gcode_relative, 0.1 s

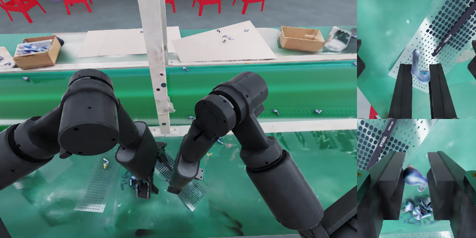R 463 -27 89, 4 19 -98, -98 22 0, 17. L 468 16 105, -4 -19 -98, 97 -22 0, 76. Base. Camera 308 -45 613, 58 1 -81, 1 -100 -1

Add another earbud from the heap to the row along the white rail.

T1 G91 G1 X12.0 Y-11.2 Z-6.6 A-0.4 B0.0 C0.6 S12.9
T2 G91 G1 X0.0 Y0.0 Z0.0 A0.0 B0.0 C0.0 S77.5
